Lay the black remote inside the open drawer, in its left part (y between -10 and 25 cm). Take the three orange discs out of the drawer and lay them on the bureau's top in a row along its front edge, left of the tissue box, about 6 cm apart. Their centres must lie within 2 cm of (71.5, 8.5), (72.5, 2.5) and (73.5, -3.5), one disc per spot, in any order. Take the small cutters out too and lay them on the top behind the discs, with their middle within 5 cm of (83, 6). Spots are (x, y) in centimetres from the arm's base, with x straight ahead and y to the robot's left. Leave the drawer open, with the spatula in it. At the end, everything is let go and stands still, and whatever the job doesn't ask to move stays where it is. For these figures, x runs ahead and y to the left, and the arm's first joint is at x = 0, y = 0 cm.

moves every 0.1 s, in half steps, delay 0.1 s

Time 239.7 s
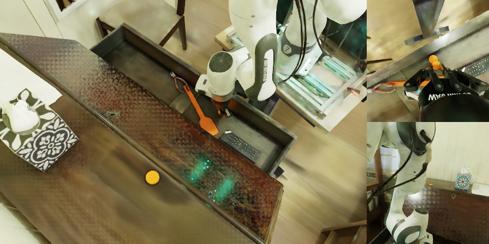C564 R539750381514599506540500408030e554579393

R452358443
R442346428
R430344415
R423346407498506504490
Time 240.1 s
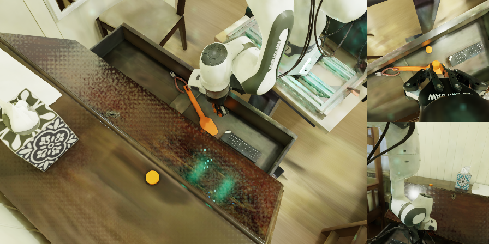C564 R531731373514599506542500409030e569567399

R416354405498506504490
R413362404498506504490
R409370402499506506490
R407376399501506504490
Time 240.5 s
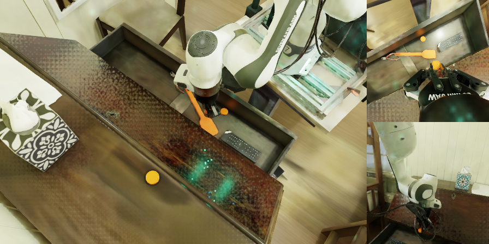C564 R520708359512599504542498409030e580560406

R404382394501506504490
R401386390
R398390386499504503490
R396394382
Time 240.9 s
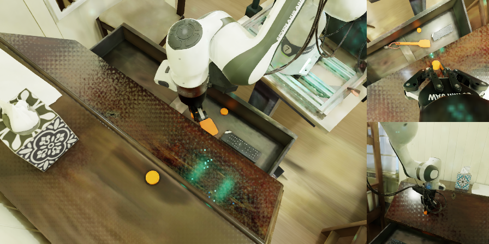C564 R507687345510600502541498409030e582559406

R392404377501504502490
R391410371501506502490
R390422370
R391430368
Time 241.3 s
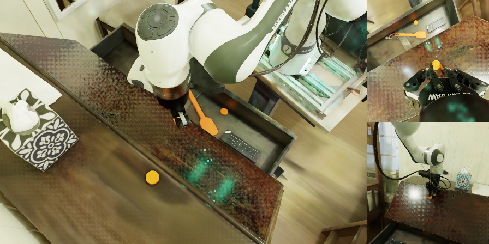C564 R495668331508600500541497409030e578562402

R396444375
R401454379503504501490
R407472389
R415484396
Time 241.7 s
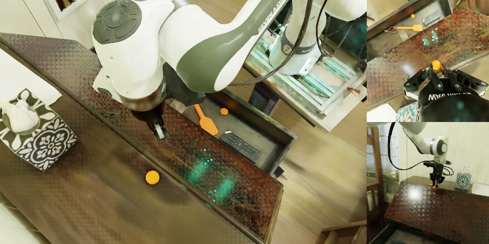C564 R483655317507600501541498409030e569568393

R425502408
R434514417
R446532431
R455544441
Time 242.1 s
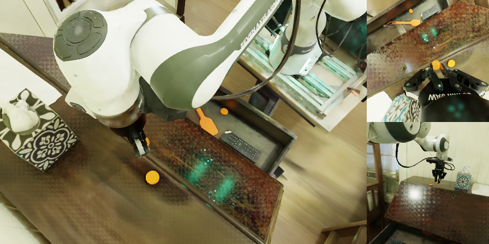C564 R474651307507600501541498409030e561577385

R467552452
R476556461
R484552470
R488546475
